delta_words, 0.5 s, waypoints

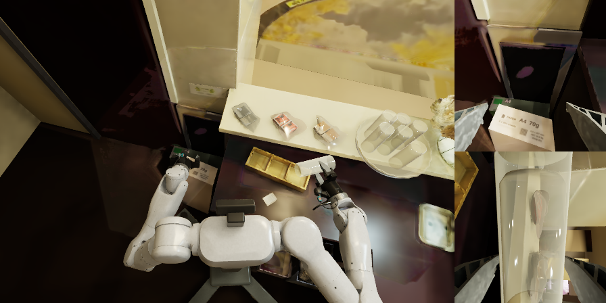R 399 1003 446, -27 15 95, 1 -99 16, 62. L -189 1145 569, 7 61 79, 99 2 -11, 83. Camera 1279, 0 89 46, 100 0 0

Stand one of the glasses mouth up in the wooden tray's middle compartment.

R down 1 tipaway 9 ccw 5 tipright 31 close 41
